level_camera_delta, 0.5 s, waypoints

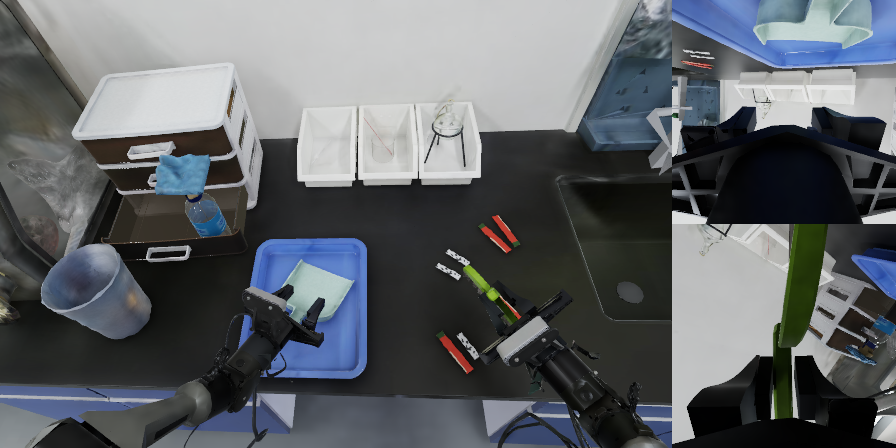R 209 639 302, -45 9 89, -76 49 -43, 16. L -127 719 347, 45 33 83, -89 5 45, 56. Camera 852, -7 81 59, 100 9 0

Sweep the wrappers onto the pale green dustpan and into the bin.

R518513491484508519494 L483518501505497502500
